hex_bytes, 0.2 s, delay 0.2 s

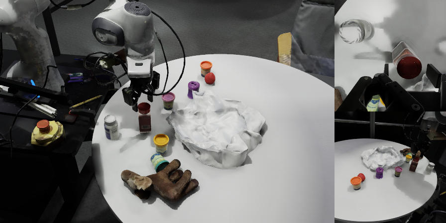R -82 788 888, 0 100 -1, 70 1 72, 66. Camera 906, 0 68 73, 100 0 0

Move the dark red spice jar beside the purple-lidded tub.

7FF800837800800800442
